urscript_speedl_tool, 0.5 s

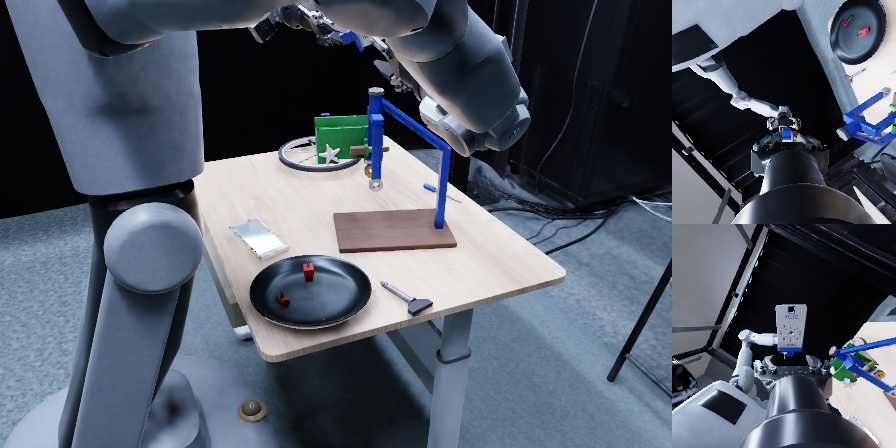R 50 209 956, -47 -8 88, 43 85 31, 77. L 15 209 1014, 48 9 -87, 42 85 32, 20. Camera 628, 0 49 87, 100 1 0

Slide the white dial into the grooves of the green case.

speedl(in_tool([0.000, 0.000, 0.000, 0.00, 0.00, 0.00]), a=5) # right
rq_move(59) # right
speedl(in_tool([0.006, -0.001, 0.010, 0.02, 0.02, -0.02]), a=5) # left
rq_move(235) # left
